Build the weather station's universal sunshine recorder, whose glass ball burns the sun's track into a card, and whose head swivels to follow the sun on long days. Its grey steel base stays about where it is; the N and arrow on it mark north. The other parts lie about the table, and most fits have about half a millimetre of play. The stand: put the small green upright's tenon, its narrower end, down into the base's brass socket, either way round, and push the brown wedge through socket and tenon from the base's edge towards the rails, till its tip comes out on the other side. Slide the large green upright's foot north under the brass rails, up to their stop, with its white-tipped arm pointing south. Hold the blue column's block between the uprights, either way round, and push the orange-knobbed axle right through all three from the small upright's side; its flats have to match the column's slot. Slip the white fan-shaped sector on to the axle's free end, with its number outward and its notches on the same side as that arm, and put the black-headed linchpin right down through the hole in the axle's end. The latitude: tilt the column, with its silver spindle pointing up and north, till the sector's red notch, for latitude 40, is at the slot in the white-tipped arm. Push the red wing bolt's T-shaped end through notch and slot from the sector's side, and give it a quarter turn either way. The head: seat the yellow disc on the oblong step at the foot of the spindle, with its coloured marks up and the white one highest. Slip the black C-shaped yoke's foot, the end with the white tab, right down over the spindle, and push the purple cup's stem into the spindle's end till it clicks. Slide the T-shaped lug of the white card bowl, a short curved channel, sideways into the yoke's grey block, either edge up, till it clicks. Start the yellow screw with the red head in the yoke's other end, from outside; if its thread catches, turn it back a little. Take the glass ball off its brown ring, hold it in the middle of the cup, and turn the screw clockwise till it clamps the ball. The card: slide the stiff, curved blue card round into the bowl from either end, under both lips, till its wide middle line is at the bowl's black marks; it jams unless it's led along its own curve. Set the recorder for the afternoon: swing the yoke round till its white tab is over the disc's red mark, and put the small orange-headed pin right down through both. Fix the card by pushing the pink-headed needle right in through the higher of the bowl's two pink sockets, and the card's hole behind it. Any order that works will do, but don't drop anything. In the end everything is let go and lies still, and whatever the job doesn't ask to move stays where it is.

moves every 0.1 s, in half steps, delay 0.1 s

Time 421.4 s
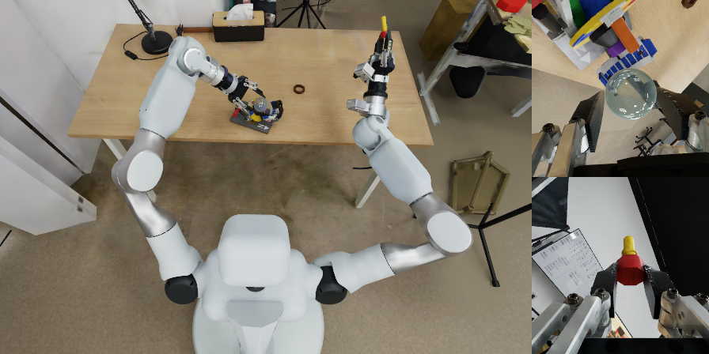C561 R592632444513444582536426443025e619676299 L499692422567574507554444563050e418659334

R474446478520504473490
R481456482514502480490
R483464484514504482490 Le491508506
R468450475520504473490 Le490510508
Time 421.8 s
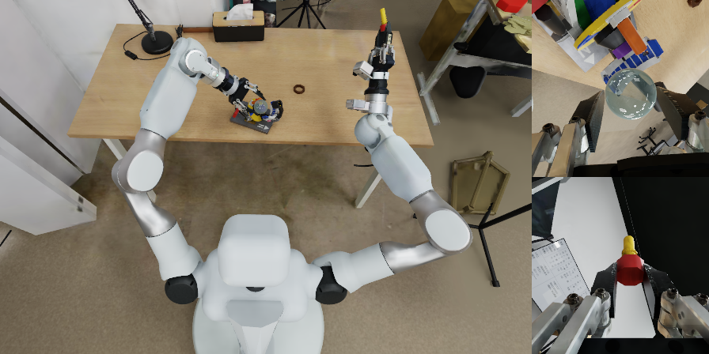C561 R588624441506434575524428435025e617673300 L499693422566574507555445562050e418659334

R475464483512502480490
R477468481514502480490
R462458474520502471490
R453458472521504468490
